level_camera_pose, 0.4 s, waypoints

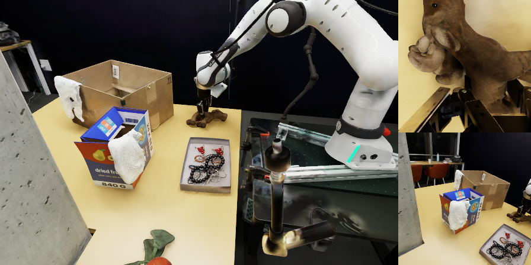R 31 640 1106, 1 100 -1, -44 0 -90, 48. Camera 683, 0 57 82, 100 0 0
R508660527501600499456500410048

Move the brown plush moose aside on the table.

R504651521501600499445500416008
